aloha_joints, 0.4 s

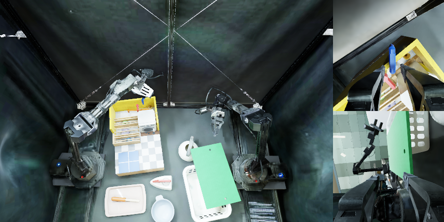R joints -68 29 11 44 121 -59, 179 -259 169, -97 22 -13, 13 -2 -99, 36. L joints 48 18 -25 4 81 -14, 374 148 247, 24 -14 -96, -49 -87 0, 23. Camera -218 11 1244, 44 0 -90, 2 -100 0
[0.839, 0.314, -0.436, 0.066, 1.416, -0.243, 0.39, -1.189, 0.512, 0.192, 0.760, 2.120, -1.031, 0.60]

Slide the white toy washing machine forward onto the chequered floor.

[0.840, 0.324, -0.452, 0.063, 1.422, -0.237, 0.40, -1.189, 0.512, 0.192, 0.760, 2.120, -1.031, 0.59]
